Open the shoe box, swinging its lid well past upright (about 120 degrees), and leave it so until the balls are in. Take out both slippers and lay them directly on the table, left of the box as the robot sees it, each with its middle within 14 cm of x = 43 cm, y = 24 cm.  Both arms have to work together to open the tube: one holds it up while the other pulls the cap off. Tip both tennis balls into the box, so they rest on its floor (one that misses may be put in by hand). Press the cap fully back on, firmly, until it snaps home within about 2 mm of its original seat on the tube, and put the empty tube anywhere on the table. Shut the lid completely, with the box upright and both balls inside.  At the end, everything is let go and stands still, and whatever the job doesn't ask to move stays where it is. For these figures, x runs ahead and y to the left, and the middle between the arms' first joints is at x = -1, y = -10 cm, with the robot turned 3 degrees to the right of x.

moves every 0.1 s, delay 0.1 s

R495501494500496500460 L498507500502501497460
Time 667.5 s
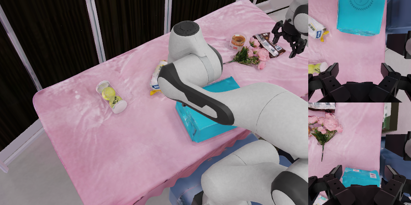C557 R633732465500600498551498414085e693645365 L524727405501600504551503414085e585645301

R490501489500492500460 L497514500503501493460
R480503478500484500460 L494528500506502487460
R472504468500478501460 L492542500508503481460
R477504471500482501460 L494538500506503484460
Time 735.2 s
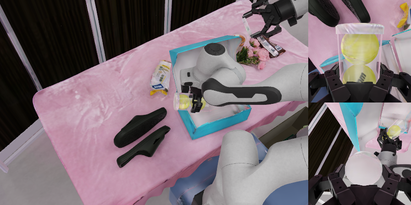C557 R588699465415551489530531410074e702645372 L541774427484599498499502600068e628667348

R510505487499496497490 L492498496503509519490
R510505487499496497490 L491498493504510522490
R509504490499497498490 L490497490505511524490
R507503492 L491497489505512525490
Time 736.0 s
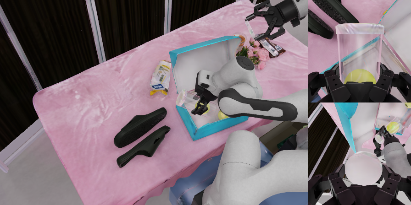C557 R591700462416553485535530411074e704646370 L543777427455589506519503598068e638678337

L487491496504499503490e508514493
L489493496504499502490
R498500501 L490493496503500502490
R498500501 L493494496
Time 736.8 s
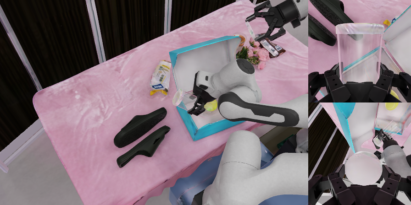C557 R591701461416553485534529411074e704646370 L539774426452587509518500598068e640683334

R498500501 L501502500
R498500501 L501502500
R498500501 L501502500
R498500501 L501502500
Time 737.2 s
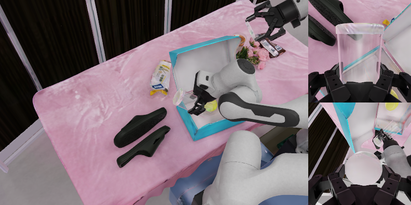C557 R591701461416553485534529411074e704646370 L539774426452587509518500598068e640683334

R498500501 L501502500
R499500501
hold
hold
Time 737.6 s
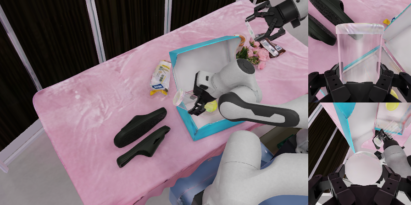C557 R591701461416553485534529411074e704646370 L539774426452588509518500598068e640683334

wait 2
L501501501
L502501501
L502501501
L502501502
L501491502499498496490
L501481502499495493490
L497467502498492489490
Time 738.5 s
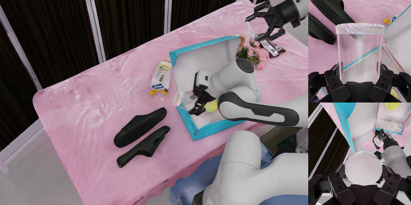C557 R591701461416553485534529411074e704646370 L540773426456589508516499599068e639681335

L494457501497491487490
L493459501497491488490
R491502495 L488463499498491485490
R482504488 L485468497498492482490
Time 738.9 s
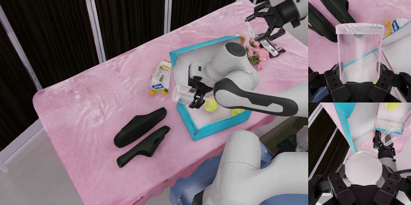C557 R591701461416553485534529411074e704646370 L538760426469595504507498600068e636676338

R471506479 L483475495498493481490
R464508472 L483481496498494481490
R462510469 L485486497498496482490
R463511469 L487488497498496482490
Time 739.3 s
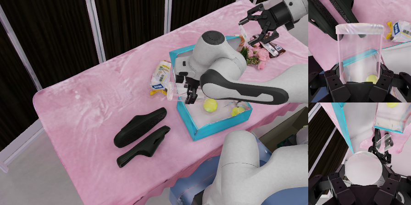C557 R582702455417554485536530411074e703646371 L532753425488599504499496600068e629667345

R464511469 L487487497498497483490
R465511471499502502490 L487487496498497483490
R465511471499502502490 L485486496498497483490
R465511471 L485486496498497483490
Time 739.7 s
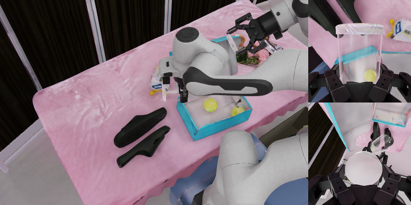C557 R570704445417554485535530412074e702645373 L527749424506600505494495600068e618658351

R465512472 L485486496498498483490
R465511473 L485486496498498483490
R463510474 L485486496498498482490
R463509476 L485486497498498482490
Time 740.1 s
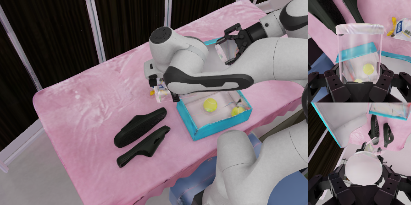C557 R560707435417554485535530411074e699643376 L522745422523597507489496599068e605650355

R461509477 L485485497498498482490
R460510479 L485485497498498482490
R460511480 L486485497498498482490
R460515485 L489488498498499485490
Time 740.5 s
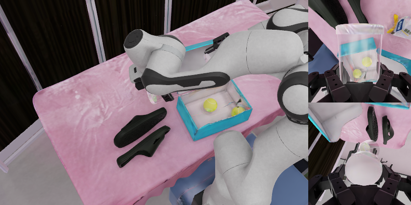C557 R549709426417554485535528411074e692640380 L516741420540591510485496599068e589644357

R463516490 L493490500497499488490
R467517496 L498493501496500492490
R472515500 L502495501495500494490
R477512502 L504496501494500496490
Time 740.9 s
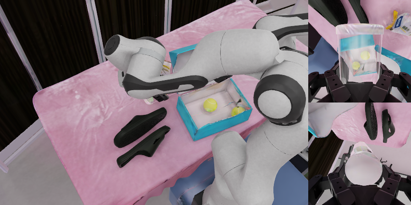C557 R539714421417554484535528411074e683638384 L512738420550586513483494598068e578640355

R481509503 L505498500494500498490
R485507503 L505499499494500499490
R488505503 L506500499494501500490
R490505504 L506500499493501501490
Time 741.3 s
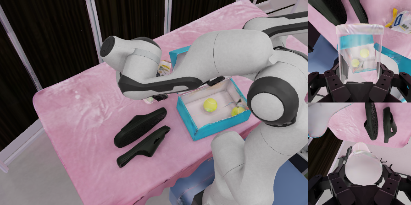C557 R534717420417554484535528411074e677637387 L512737420552584514482494598068e575640354

R491505504 L506501499493501501490
R491505504 L506501499493501501490
R492505504 L506501501495500501490
R494503505 L505501502497500500490
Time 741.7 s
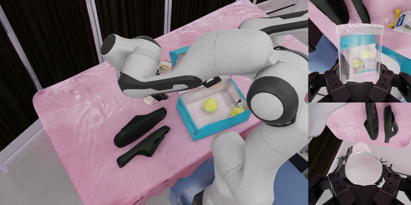C557 R531718420417554484535528411074e674637389 L512737420551585510483498598068e575640354

R497502505 L503501501
R498500505
R500500505
R500499505
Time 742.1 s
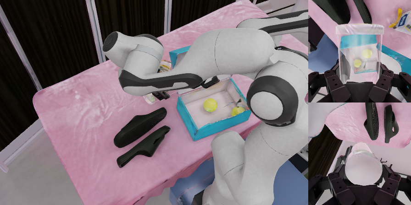C557 R531719420417554484535528411074e673637389 L513737420551585509483500599068e575640354

R500500504
R500500503
R500500502
hold
